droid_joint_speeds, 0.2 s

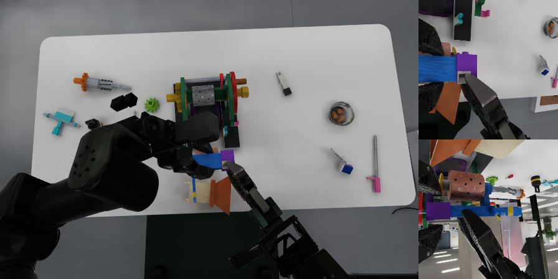R joints -30 -62 101 -143 47 55 -19, 335 -51 177, 82 55 -17, 20 2 98, 44. L joints -48 31 -54 -127 -3 85 -78, 345 -5 180, -14 -52 -84, -98 -4 19, 38. Camera 284 -8 867, 17 1 -99, -3 -100 -1

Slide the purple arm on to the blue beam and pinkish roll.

[0.07, -0.14, 0.08, -0.10, 0.08, 0.01, -0.08, 0.53, 0.00, 0.00, 0.00, 0.00, 0.00, 0.00, 0.00, 0.74]
